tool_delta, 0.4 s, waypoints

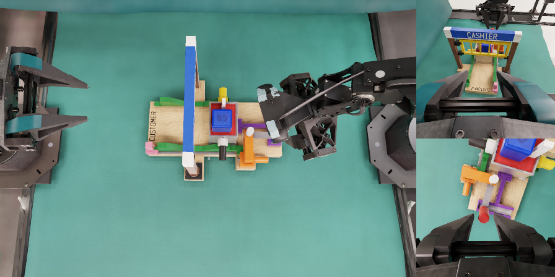R 154 555 142, -26 97 -6, -24 -1 97, 30. L -207 425 154, 93 36 8, 8 0 -100, 49. Camera 673, 0 98 22, 100 0 0

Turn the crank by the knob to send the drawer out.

R499500503500500500500 L500500500500500500501
